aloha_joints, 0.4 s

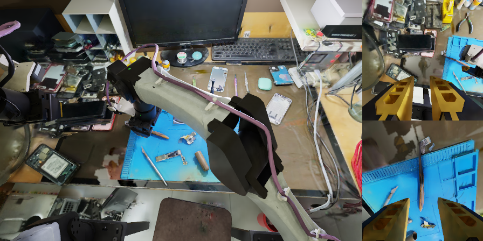R joints 51 144 133 -71 -2 -24, 321 138 56, 5 13 -99, 97 -26 2, 47. L joints 16 70 69 -65 3 6, 264 340 214, 41 7 -91, 17 -99 0, 25. Camera 61 -6 552, 49 6 -87, 6 -100 -4
[0.285, 1.217, 1.202, -1.130, 0.045, 0.104, 0.27, 0.895, 2.517, 2.316, -1.232, -0.041, -0.413, 0.50]

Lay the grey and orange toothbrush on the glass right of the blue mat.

[0.285, 1.217, 1.202, -1.130, 0.045, 0.104, 0.27, 0.898, 2.541, 2.299, -1.229, -0.030, -0.410, 0.42]
